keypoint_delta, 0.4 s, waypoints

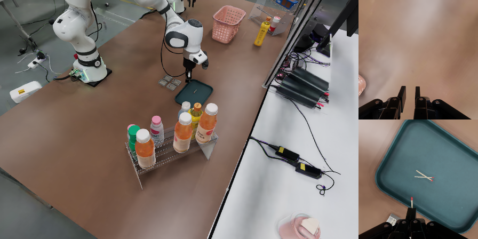R 100 810 889, -2 100 1, 3 1 -100, 1. L 117 592 1380, 0 100 -8, -99 -1 -13, 18. Camera 884, 5 81 59, 100 -6 0

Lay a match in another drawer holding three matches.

R410502556485499508470499520 L500500500504500501496500500
